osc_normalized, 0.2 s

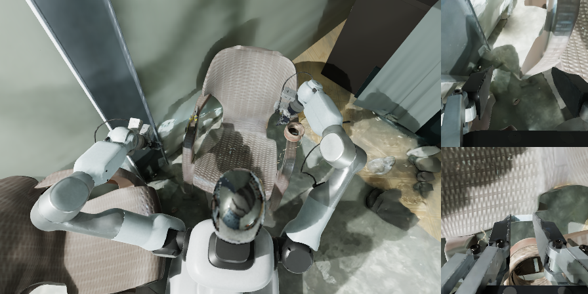R 644 -202 326, 14 24 -96, 95 -30 6, 22. L 449 393 323, 45 -14 -88, -17 -98 7, 62. Camera -144 37 1393, 50 3 -87, 10 -99 2

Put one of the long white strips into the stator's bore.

[-0.026, -0.315, 0.004, -0.106, 0.027, 0.242, 0.63, 0.000, 0.000, 0.000, 0.000, 0.000, 0.000, -0.35]
